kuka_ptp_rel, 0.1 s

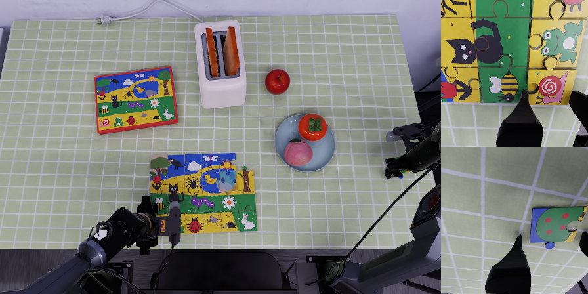R joints -36 120 -81 -8 64 -43, 279 -537 14, -21 -4 -98, 20 -98 0, 74. L joints -37 81 -28 -2 39 52, 144 185 15, 0 0 -100, -100 -1 0, 55. Camera 149 -3 848, 25 -1 -97, -2 -100 0

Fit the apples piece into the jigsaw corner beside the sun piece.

R: PTP_REL {A1 -0.05, A2 0.16, A3 0.03, A4 0.22, A5 0.01, A6 -0.19}
R: GRIP(48.6)
L: GRIP(48.6)
